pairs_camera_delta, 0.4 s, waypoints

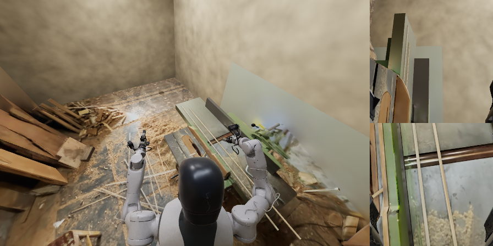R 350 111 1100, -28 -15 95, 94 -23 24, 121. L -323 103 1153, 2 -68 73, 4 -73 -68, 121. Camera 1113, 2 -69 -72

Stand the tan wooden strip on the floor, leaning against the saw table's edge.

L: position x=-5 y=+43 z=+58 rotation rx=-16.8 ry=+1.0 rz=-5.4
